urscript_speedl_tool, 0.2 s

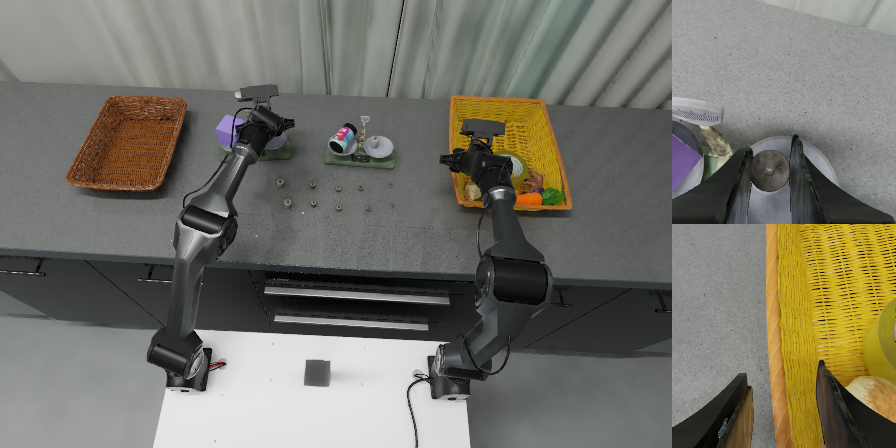R 334 760 631, 8 72 69, 99 0 -12, 34. L -167 788 759, -15 71 69, 98 2 19, 23. Camera 882, 2 86 50, 100 -2 0

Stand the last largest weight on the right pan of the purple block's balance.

speedl(in_tool([0.000, 0.000, 0.000, 0.00, 0.00, 0.00]), a=5) # right
rq_move(164) # right
speedl(in_tool([-0.033, -0.004, 0.036, 0.00, 0.00, 0.00]), a=5) # left
rq_move(209) # left
